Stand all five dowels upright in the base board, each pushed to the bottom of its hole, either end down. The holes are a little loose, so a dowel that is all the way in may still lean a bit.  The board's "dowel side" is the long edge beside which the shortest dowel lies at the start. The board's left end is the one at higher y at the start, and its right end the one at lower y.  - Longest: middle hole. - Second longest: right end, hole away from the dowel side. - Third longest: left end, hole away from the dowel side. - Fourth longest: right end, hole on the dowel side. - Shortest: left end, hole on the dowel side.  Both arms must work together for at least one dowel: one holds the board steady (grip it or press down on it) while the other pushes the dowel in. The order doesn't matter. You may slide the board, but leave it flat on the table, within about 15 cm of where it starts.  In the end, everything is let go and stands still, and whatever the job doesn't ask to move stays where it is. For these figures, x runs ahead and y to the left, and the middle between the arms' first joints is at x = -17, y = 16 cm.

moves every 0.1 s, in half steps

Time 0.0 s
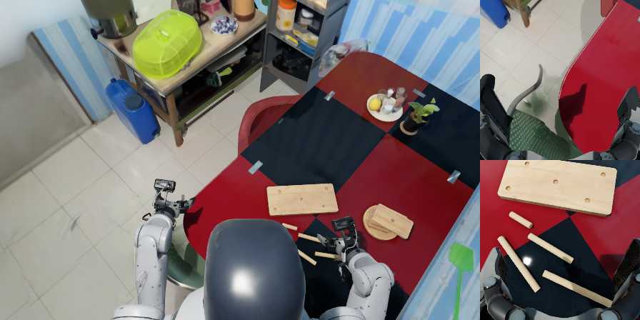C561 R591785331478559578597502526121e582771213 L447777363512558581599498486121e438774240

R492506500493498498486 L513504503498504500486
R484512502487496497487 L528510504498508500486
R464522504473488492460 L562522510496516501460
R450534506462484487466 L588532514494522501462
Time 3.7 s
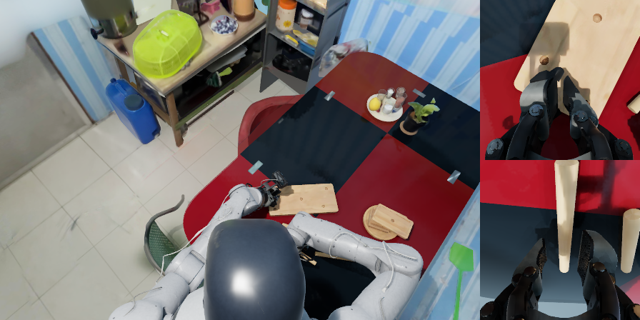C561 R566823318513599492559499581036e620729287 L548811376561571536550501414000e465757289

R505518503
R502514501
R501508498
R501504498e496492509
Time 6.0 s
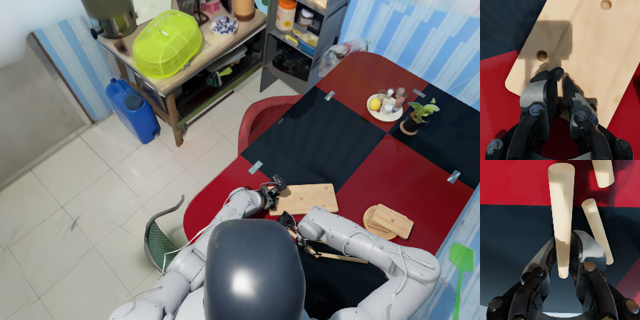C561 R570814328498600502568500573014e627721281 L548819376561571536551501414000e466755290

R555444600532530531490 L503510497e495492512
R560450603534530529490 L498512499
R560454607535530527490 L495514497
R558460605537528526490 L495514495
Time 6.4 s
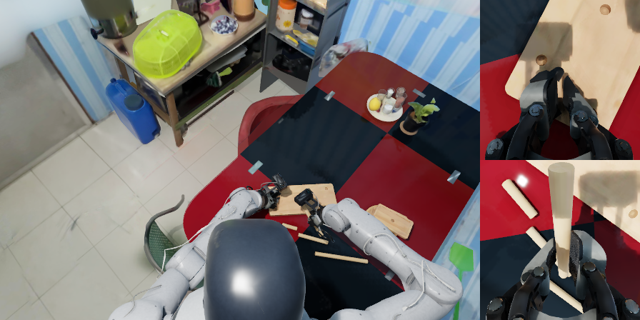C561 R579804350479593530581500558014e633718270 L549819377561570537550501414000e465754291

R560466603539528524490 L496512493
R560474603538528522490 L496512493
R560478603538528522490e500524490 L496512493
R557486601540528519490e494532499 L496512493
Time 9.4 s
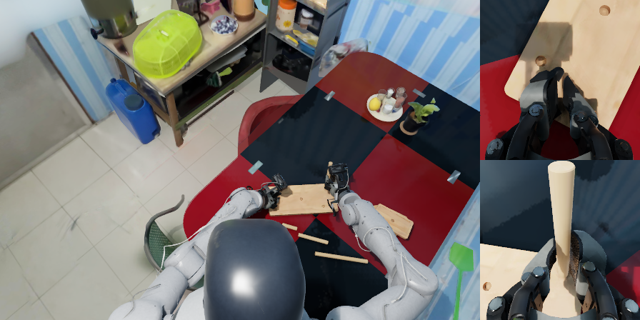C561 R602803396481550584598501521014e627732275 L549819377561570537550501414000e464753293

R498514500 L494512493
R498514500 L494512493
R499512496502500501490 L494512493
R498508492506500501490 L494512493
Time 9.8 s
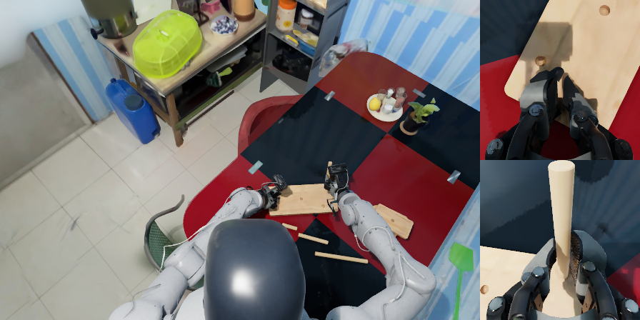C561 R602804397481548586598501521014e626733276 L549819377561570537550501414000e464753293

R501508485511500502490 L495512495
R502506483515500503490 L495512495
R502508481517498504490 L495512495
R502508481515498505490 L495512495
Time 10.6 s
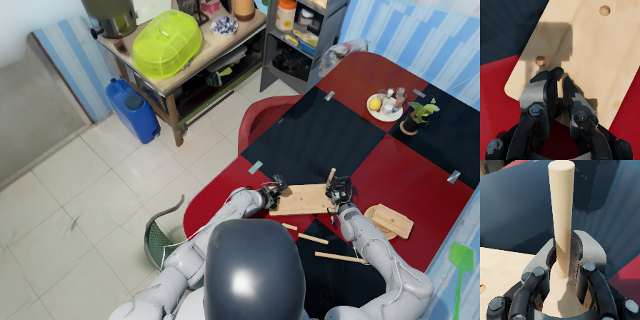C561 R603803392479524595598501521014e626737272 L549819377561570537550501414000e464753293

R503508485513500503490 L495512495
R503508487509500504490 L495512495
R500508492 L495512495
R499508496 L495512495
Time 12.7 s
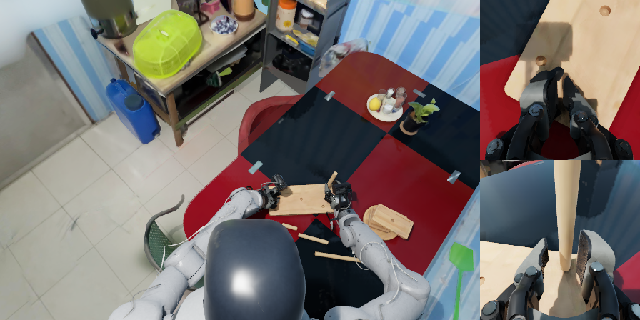C561 R602806389477520595597502523033e626738270 L549819377561570537550501414000e464754293

R504488489491490498500 L495512495
R507488470480482493500 L492500494
R499490451469474489500 L488490495497498503500
R497486445463470484500 L472470494495494505500
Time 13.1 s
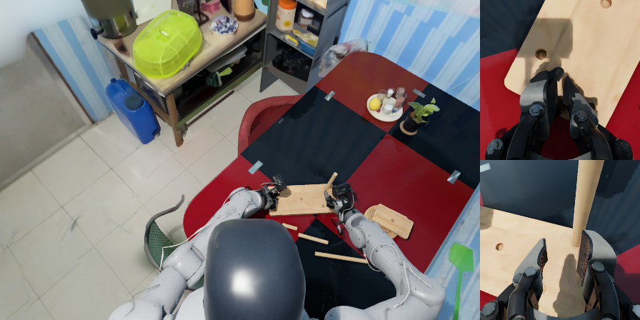C561 R601808381466537587594503535034e631732267 L548819376560572536551501414000e463754292

R492484442460468481500 L460450497497492505500
R487482446461468476500 L437438494500486500525
R483482446465468473500 L415442487501480498525e419540462
R477482448466466471500 L401450482503476495530e412542449
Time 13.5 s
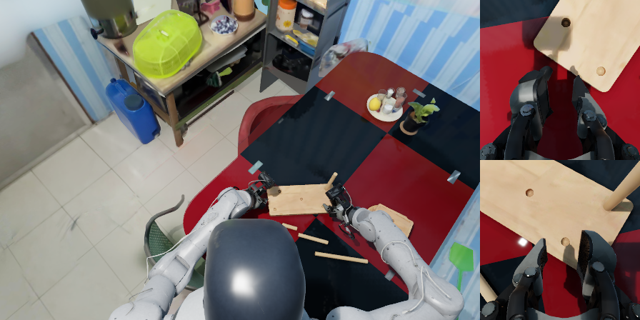C561 R597809364457571555581503559034e635723263 L531809373552575541561501421025e449762285

R476486450466466469500 L402450478506476492515
R472486451469464466500 L414452477506478490508
R466488453471464466500e491502523 L421454480506478492500
R462492452475464463500e488508528 L450462487506486492500
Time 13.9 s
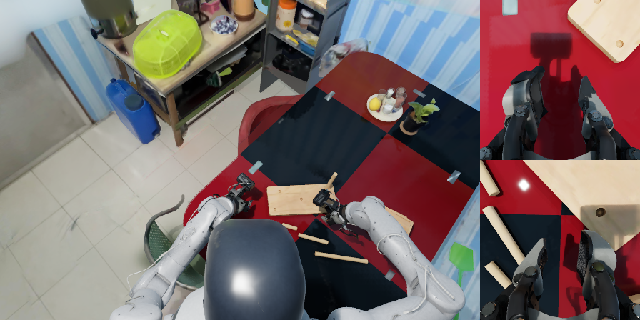C561 R594809351470592524564501577034e634721267 L514801369547571552573501432036e436767275

R459496450477462462500 L470474493505492495500
R456498447478460460500 L487484499503496497500
R457498451480462458500 L499488502
R456502453484464459500 L503490503
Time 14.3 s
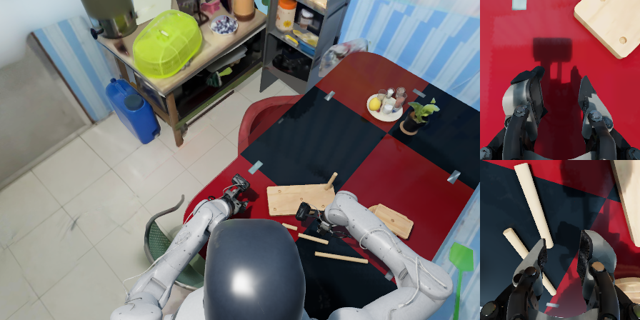C561 R588811338497600501542500591034e630723275 L511800368547570554575501434036e434768272

R457504457487466462500 L503490503
R468502471492476473500 L503490503
R474500486496484484500 L503492503
R487496499501492494500 L500494502
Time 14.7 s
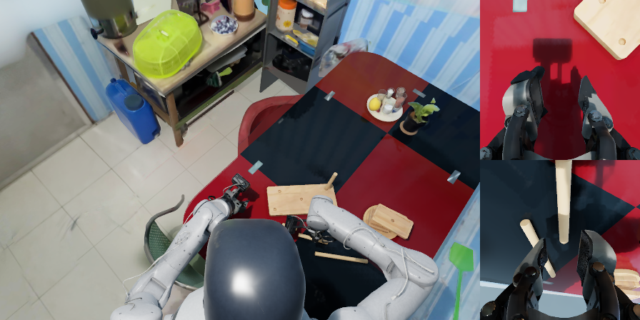C561 R584812331516599495528500596034e625725281 L511799368547570554575501434036e434768272

R491496504e498490509 L500496502
R498494507e499488506
R498494509
R496494509
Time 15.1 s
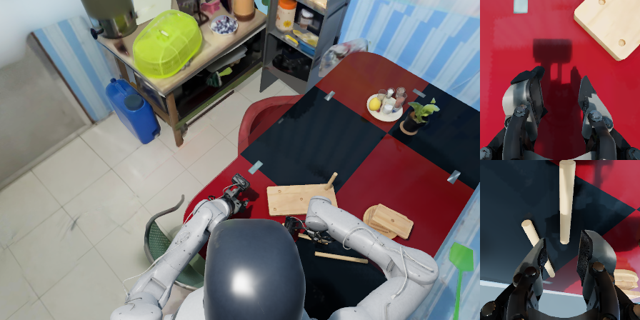C561 R583812331516599495526500596034e625724282 L511799369547570554575501434036e434768272

R496496507
R497496505
R499496504
hold
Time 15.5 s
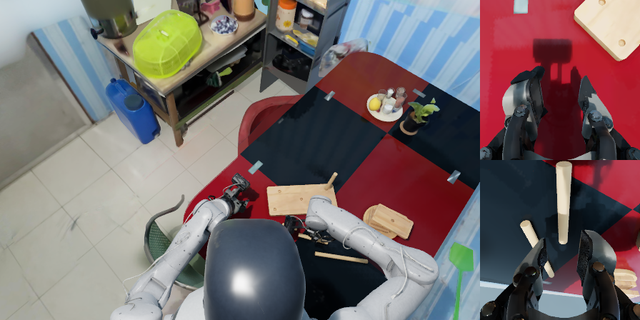C561 R583811332516599496527499596034e625724282 L511799369547569554575501434036e434768272

hold
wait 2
R500520500
R500538500
R501554496
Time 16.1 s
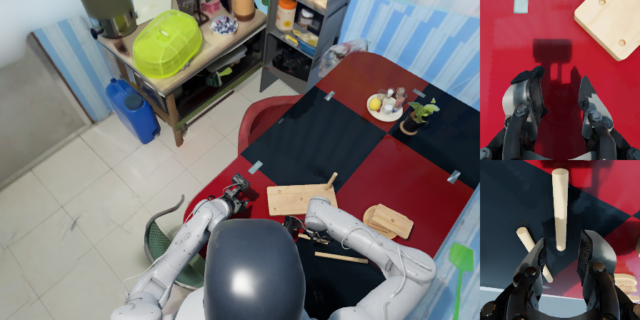C561 R583815332515599497527499596034e624725283 L511799369547570554575501434036e434768272

R501558496
R501546496e487504515
R501534494e489498515
R502518500
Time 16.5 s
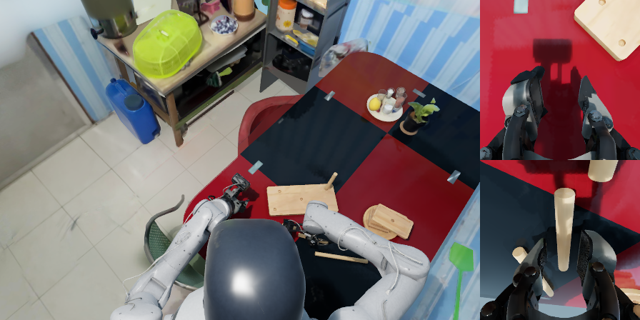C561 R583824332515599496527500596034e622726285 L511799369547570554575501434036e434768272

R502512501
R500506502
R501504498
R501504498
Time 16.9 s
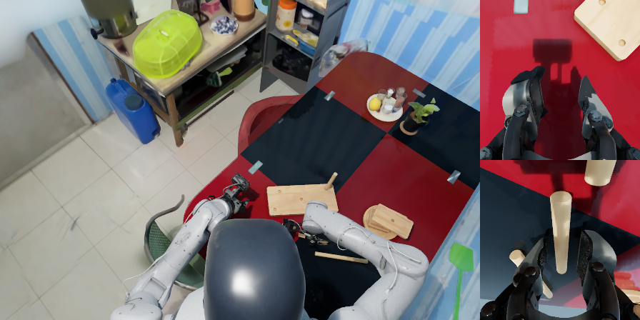C561 R583825332515599497527499596034e622727286 L511799369547570554575501434036e434768272

R501504498
hold
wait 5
R500500500500502500465
R500500500500502500465
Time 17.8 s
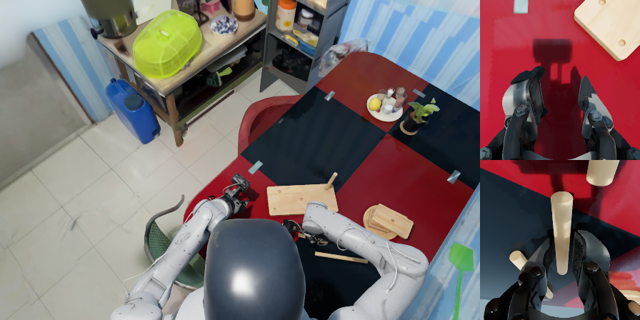C561 R583825332515599496527499596018e622727286 L511799369547570554575501434036e434768272

R500498500500500500478
R500498500500500500486
R500500500500500500486
R500500500500500500486
R500488500
R500476500
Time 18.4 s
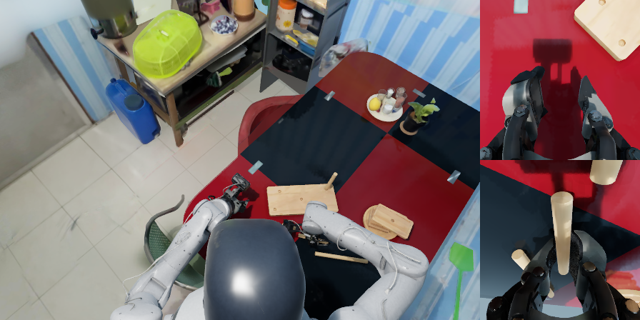C561 R583824331516599496527500596014e622726285 L511799369547570554575501434036e434768272

R494468510503504505490
R490468517505506511490
R475458541510514524490
R463448560513518536490
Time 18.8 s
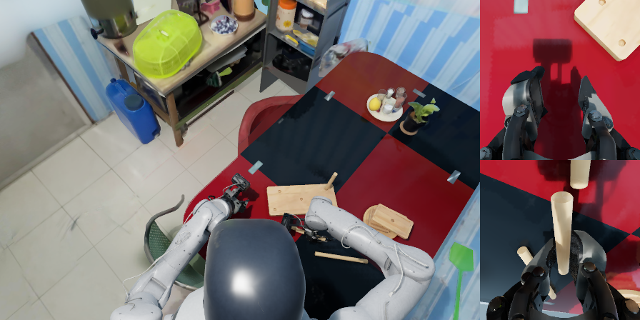C561 R578817336502600499533500594014e624724284 L511799369547569554575501434036e434768272

R460444582519522545490
R457450588521524546490
R458458590523522546490
R453464589526522547490
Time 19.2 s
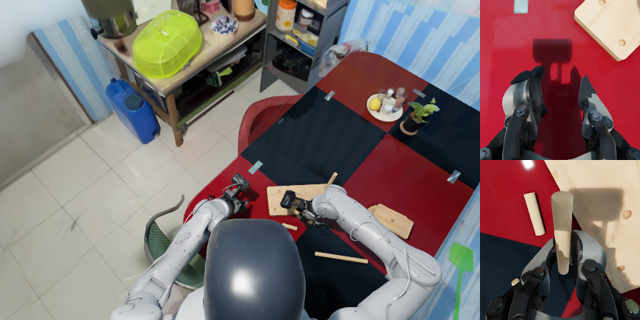C561 R566807354469593517547499588014e626724281 L511799369547569554575501434036e434768272

R455470589528522547490
R455474589527522545490
R453482589529522543490
R447488589531522542490
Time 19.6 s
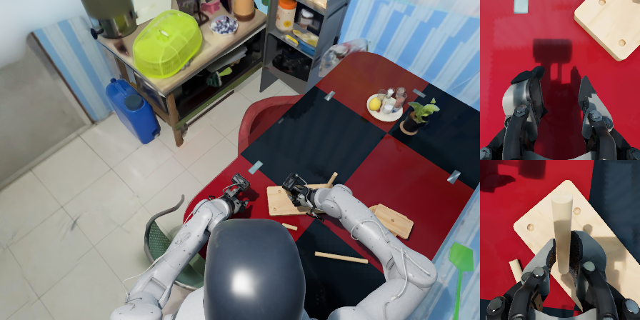C561 R556801374445572543561499579014e624728281 L511799369547569554575501434036e434768272

R449500580527520537490e467558510
R454508573526518533490e460564514
R463512552519514526490
R476516528510508514490
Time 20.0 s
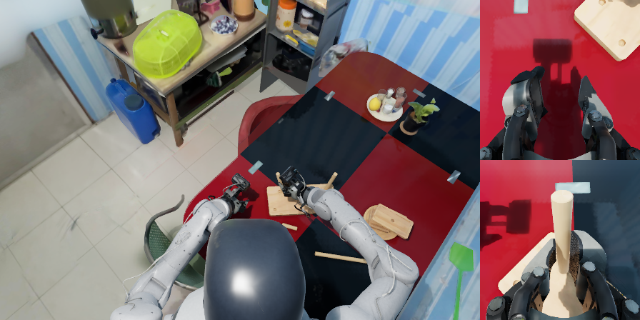C561 R548801387438551560570500572014e618738284 L511799369547569554575501434036e434768272

R489508515505504505490
R495502505
hold
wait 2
R500510500499502502490
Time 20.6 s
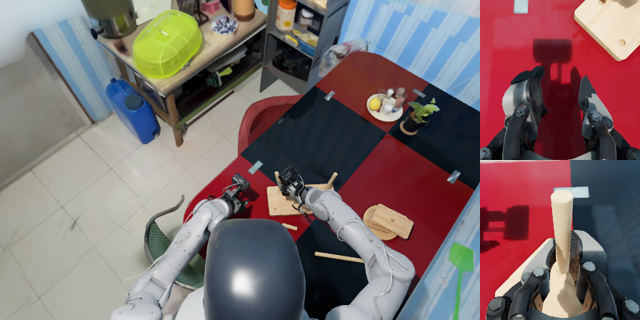C561 R547802388438549561571500571014e617739284 L511799369547569554575501434036e434768272

R500522500
R500528498
R497526497
R497520497
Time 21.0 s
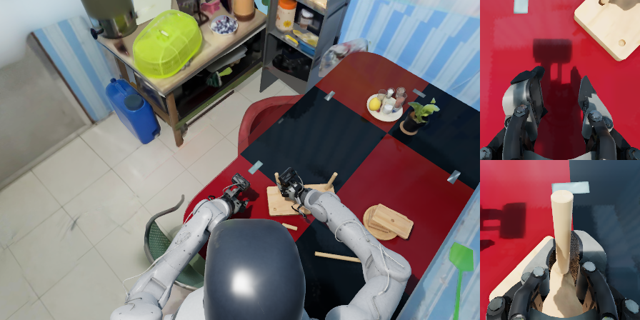C561 R547806389438549562571501570014e615741285 L511799369547569554575501434036e434768272

R497516497
R498514499
R498514499
R498514499
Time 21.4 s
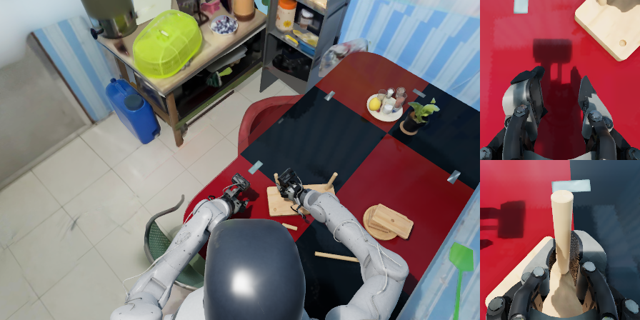C561 R546808389438548562571501570014e614742285 L511799369547569554575501434036e434768272

R496512499
R498508499500500502490
R501508494503500505490
R504508491508500508490
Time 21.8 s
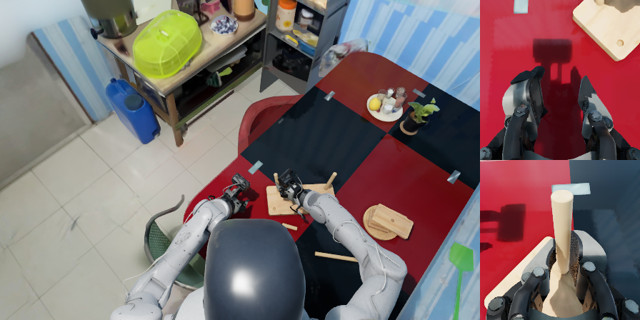C561 R546808389437544564571501570014e613743285 L511799369547569554575501434036e434768272

R507506488509498512490
R509506487510498514490
R514508489511500512490
R512508489511502512490
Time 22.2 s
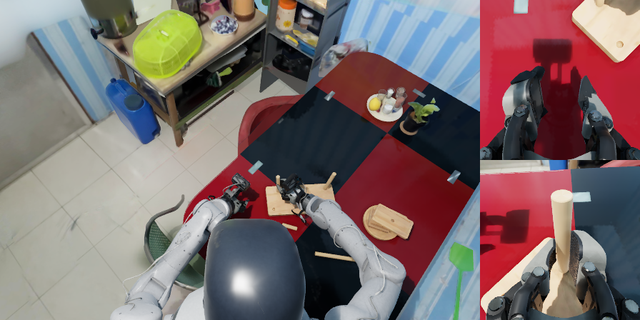C561 R547808387432532566571502571014e613745283 L511799369547569554575501434036e434768272

R512506489511502512490
R512508489511500512490
R510508491511500512490
R509506494508500508490
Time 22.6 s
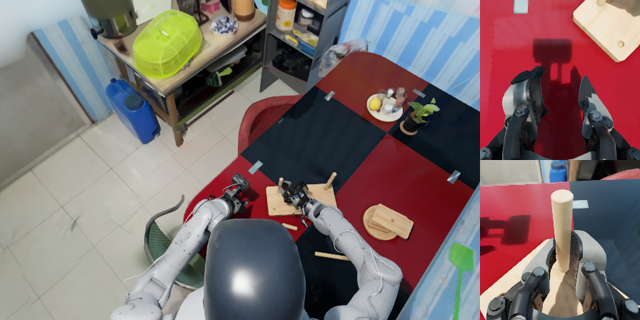C561 R549808386430520569571502571014e612748282 L511799369547569554575501434036e434768272

R507506494506500507490
R505506497
R503506497
R501506498
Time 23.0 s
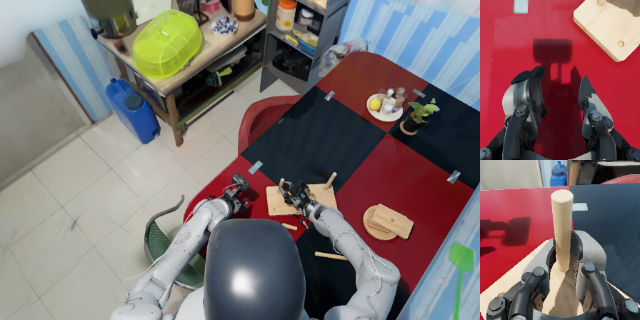C561 R549808386430516569570502571014e611749282 L511799369547569554575501434036e434768272

R501506498
R501506498
R501504498
R501504498
R501504498
R501504498
R501504498
R501504498
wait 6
R500502498500500500522 L491492498
R500502498500500500522 L483486496500496500500
R506500492495498497518 L456466490500490500500
R512490491492496494500 L439452484500488500500
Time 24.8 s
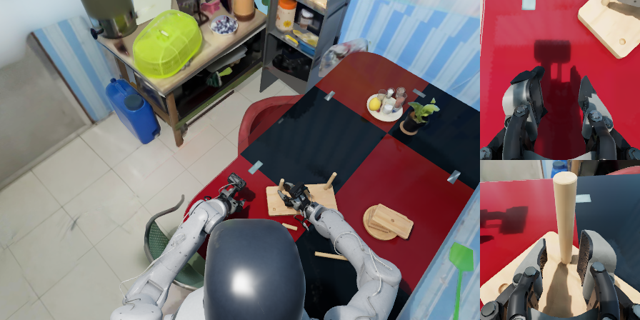C561 R550810383429521568570503572035e613748281 L505794367545570556578500437036e431768270

R517486475483490481500 L428444484502486500500
R518486463473484472500 L428444484502486500500
R517478459471482466500 L450460487502490500500
R513476460470482460500 L467474491504494499500
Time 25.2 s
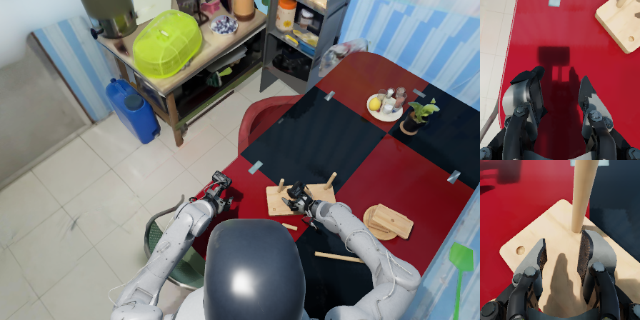C561 R554812374432552552562504578035e621739279 L494784365541568561583501444036e425768266

R506476457471480457500 L484492494
R500472459473480457500 L493498498
R498476459475480455500
R495478460477480454500e488482528
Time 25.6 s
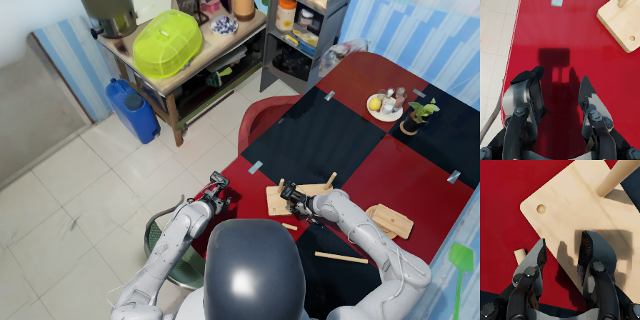C561 R558811363451582528553503585035e623731282 L492783364540568561583501444036e424768265

R490482459478480452500e478490536
R484484459478478452500
R484488459480478449500
R484492459482478449500
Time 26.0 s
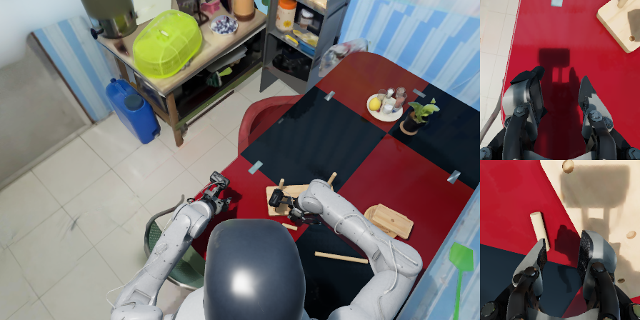C561 R560811353485599506541501591035e617729290 L492783364540568561583501444036e424768265

R482496459484478452500
R482500461485478454500
R483500473490484467500
R482500486496490482500
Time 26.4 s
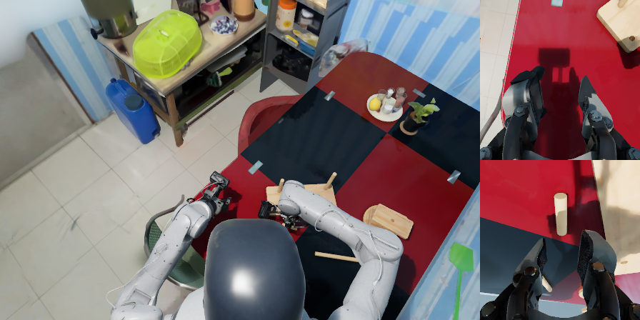C561 R559811345512599496531500595035e608729298 L492783364540568561583501444036e424768265

R489498498498496492500e484476520
R491496504e491476514
R496492509
R493494506
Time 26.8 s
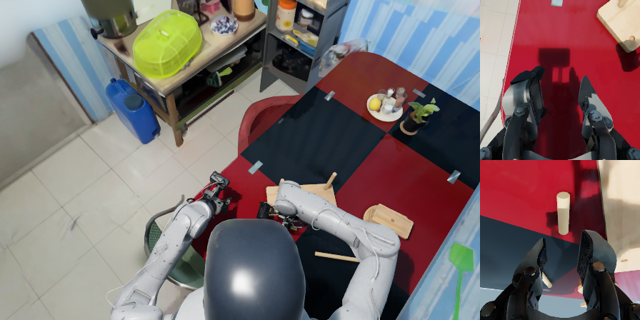C561 R559812344516599495529500596035e606726300 L492783364540568561583501444036e424768265

R493496504
R493494504
R495496503
R496498501
hold
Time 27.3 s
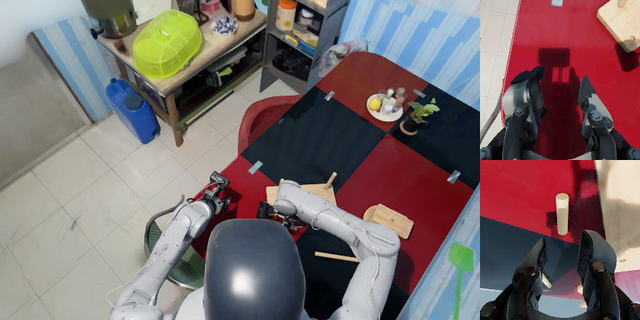C561 R558811345516599496529499596035e605726301 L492783364540568561583501444036e424768265

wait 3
R498518500
R499536502
R501554498
R503558495e485502508
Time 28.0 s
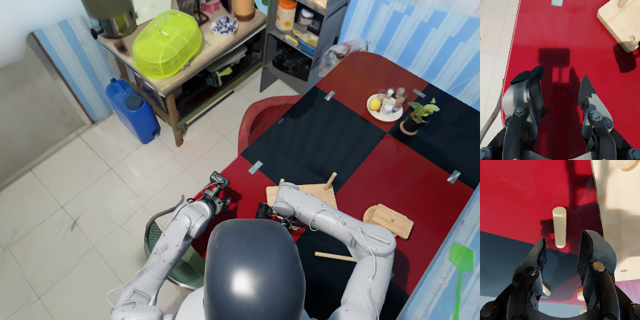C561 R557818345515599496529499596035e604728301 L492783364540568561583501444036e424768265

R502548493e486494510
R506530499
R504518501
R502514500
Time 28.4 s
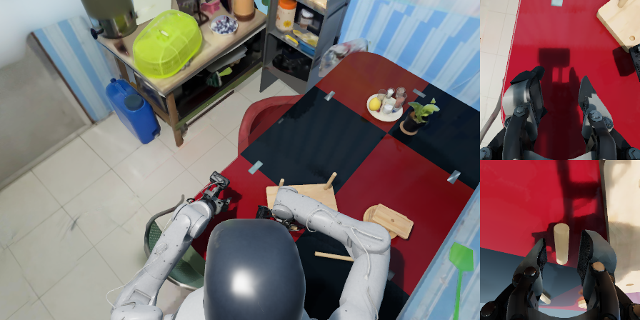C561 R558824345515599496529499596035e601728302 L492783364540568561583501444036e424768265

R503510497
R501506498e499490504
R502504500e499488504
R505500503
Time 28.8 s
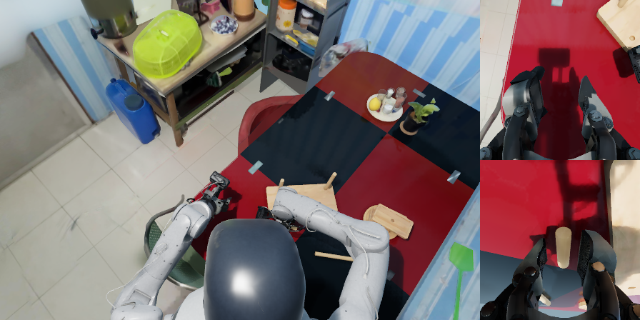C561 R557825345516599496529500596035e601727303 L492783364540568561583501444036e424768265

hold
hold
hold
R502500500500500500464
R502500500500500500464
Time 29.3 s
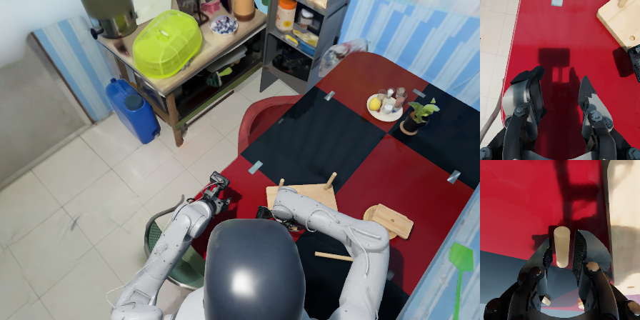C561 R558825345516599496529499596018e601727303 L492783364540568561583501444036e424768265

R501502498500498500477
R500500498500500500486
R500500500500500500486
R500500500500500500486
R500488500
R500476500
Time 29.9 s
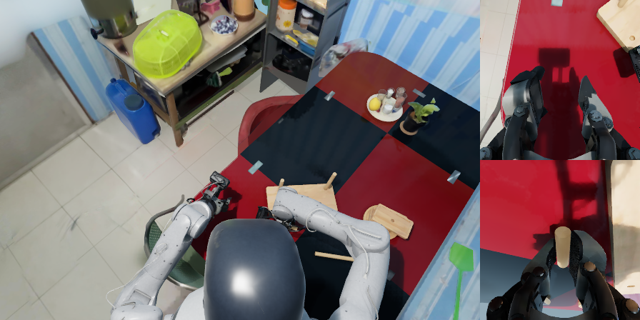C561 R558824345516599496529500596014e602727303 L492783364540568561583501444036e424768265

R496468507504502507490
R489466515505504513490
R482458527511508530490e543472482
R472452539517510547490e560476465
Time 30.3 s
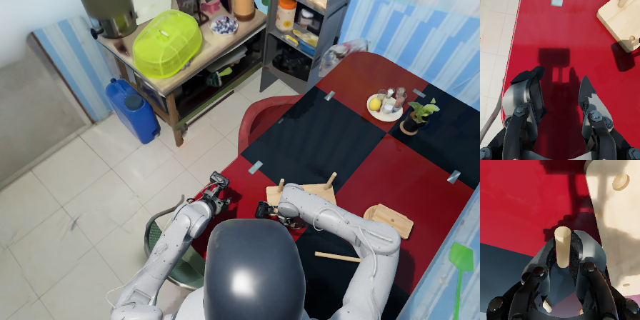C561 R553817348499600501532500595014e607723300 L492783364540568561583501444036e424768265

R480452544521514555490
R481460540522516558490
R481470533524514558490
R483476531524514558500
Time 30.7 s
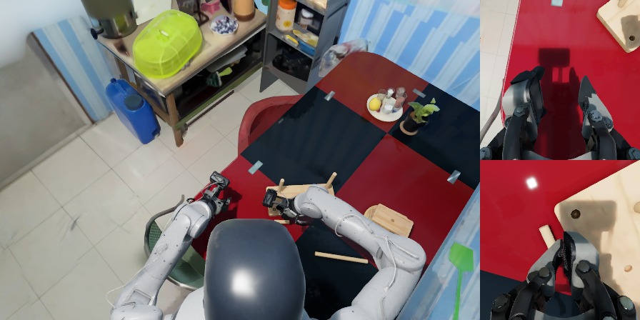C561 R547809357458589520541499591000e619724290 L492783364540568561583501444036e424768265

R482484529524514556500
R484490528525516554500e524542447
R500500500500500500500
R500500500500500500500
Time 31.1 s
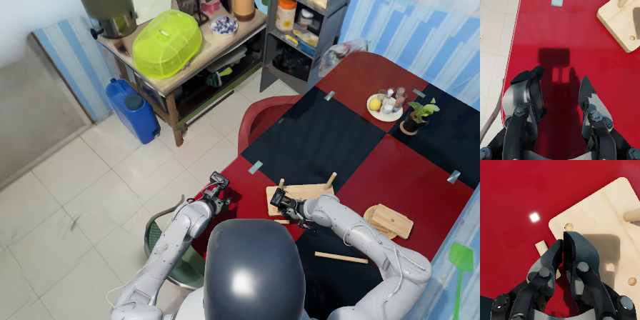C561 R545807360442576530546499589000e624728283 L492783364540568561583501444036e424768265

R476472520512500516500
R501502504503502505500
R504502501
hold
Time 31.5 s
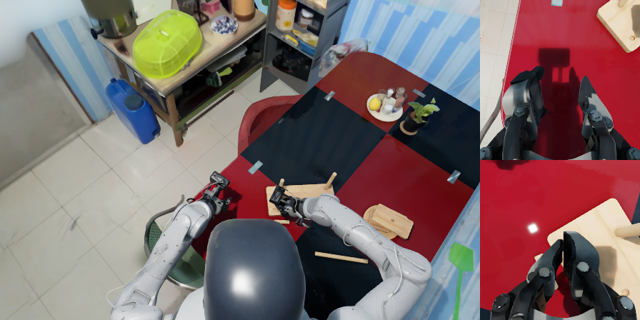C561 R543806362439572533546498589000e623728283 L492783364540568561583501444036e424768265

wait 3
R501502498497498495514
R503504495493494487508
R500502492488484474514
R501502487484476461508
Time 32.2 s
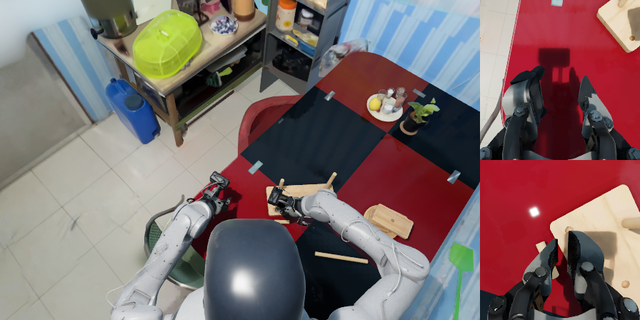C561 R546808359449583523539499592012e621727286 L492783364540568561583501444036e424768265

R501496487484472452511
R501496485484470448506
R500498482487470444505
R501502477488470443500e433494555
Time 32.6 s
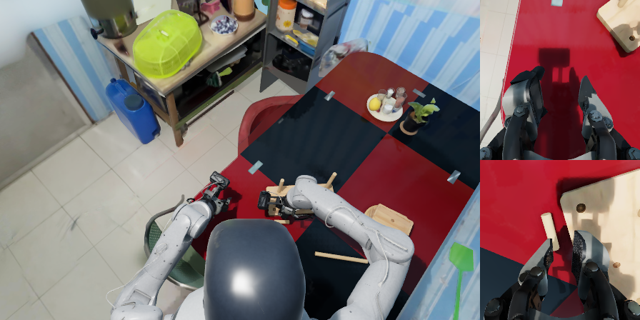C561 R549808355483598505520499598021e611723298 L492783364540568561583501444036e424768265

R500508473491472447500e435498546
R499514469495476452500
R498514476496482464500
R497510486499488478500
